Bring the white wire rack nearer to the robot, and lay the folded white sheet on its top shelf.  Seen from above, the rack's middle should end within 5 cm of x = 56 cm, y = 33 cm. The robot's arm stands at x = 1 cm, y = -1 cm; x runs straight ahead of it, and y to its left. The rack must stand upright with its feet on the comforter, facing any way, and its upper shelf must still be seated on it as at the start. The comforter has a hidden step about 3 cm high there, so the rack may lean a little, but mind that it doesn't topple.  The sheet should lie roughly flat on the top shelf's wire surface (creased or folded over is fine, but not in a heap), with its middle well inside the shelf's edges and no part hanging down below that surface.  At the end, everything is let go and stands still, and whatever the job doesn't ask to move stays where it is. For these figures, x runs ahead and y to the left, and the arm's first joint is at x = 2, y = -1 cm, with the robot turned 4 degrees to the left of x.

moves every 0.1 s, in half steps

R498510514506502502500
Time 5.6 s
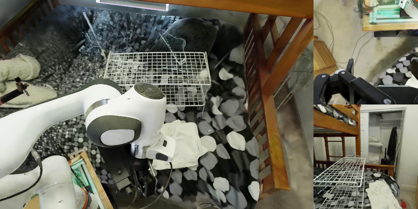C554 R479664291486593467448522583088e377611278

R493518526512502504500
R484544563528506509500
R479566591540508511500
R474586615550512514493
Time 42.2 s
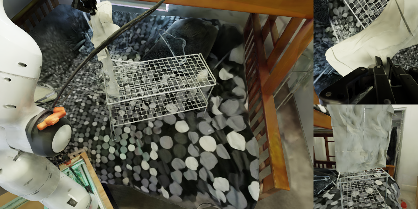C554 R442593415499595530460527412009e416606312

R520520505
R540540511
R562554514
R574560513
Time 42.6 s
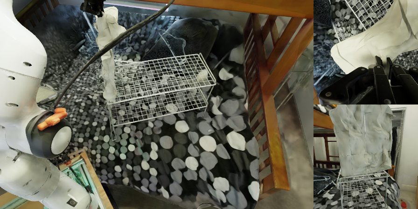C554 R449597418499595531460528413009e416606312

R558548504
R560540504
R562534506
R556528508
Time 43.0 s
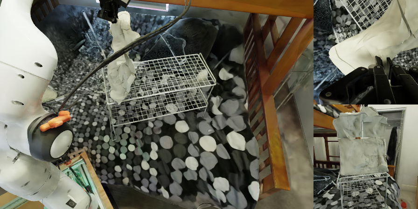C554 R459604419500595530460528413009e418606311

R564534514
R569540520
R565538520
R567544522
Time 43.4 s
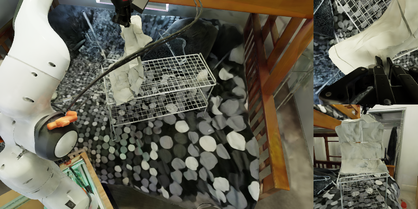C554 R470609422500595530460527413009e421607314

R567546522
R563546522
R565550522
R565552522
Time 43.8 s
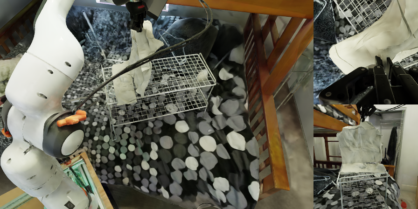C554 R481617425500595530460527412009e425608316

R561550520
R561554520
R561558520
R557556520
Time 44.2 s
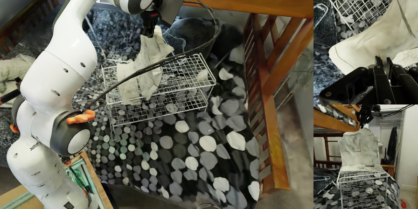C554 R491625428500595530460527412009e428610319

R557560518500500506491
R557564520500500506491
R553562520500500508491
R553564522500498508491
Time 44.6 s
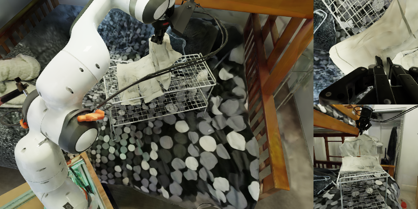C554 R500635430499596528459525412009e432612322

R553566522500498508491
R551560522500498506491
R553562522500500506491
R553564524500500506491
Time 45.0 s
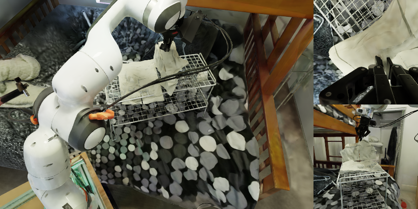C554 R508647432497596527459523412009e437616325

R545554522500500506491
R545558524500498508491
R547562524500498508491
R539552523500498508491
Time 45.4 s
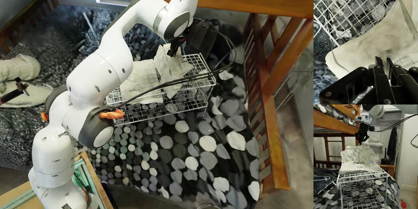C554 R516656433495597525458521411009e442620329

R539562523500500510491
R535564525500498510491
R533560523500498508491
R531552521500498508491
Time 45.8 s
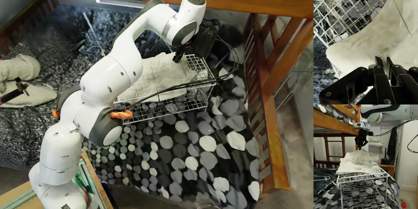C554 R521666435492597523458518411009e447624333

R525540519502500506491
R521530517
R514518514
R512512512
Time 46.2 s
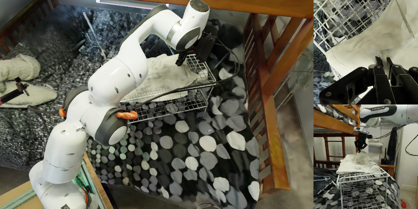C554 R524672436491597523458517411009e449628335

R510510510
R510510510
R510514510
R510516510502500504491
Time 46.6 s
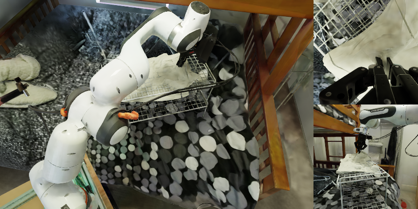C554 R525674437491597523458517411009e450628335

R508516510
R508512508
R506506508
R504504506
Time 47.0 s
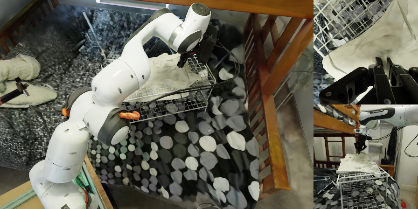C554 R526676437491597523458517411009e451629336

R502504506
R502504504
R502504504
R502502504
R500502504
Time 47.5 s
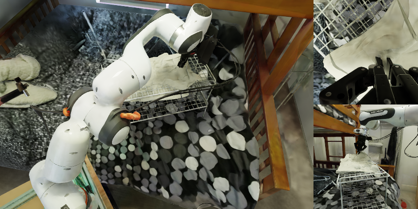C554 R527676438491597524457518411009e451630336

hold
hold
R496502498
R496502498
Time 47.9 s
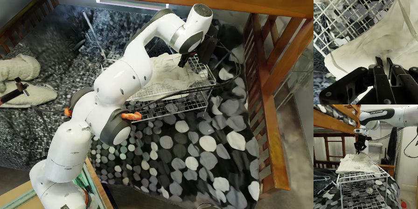C554 R527676438490597524457518411009e452631336

R496502498
R496502498
R496502498
R496498498498498502540
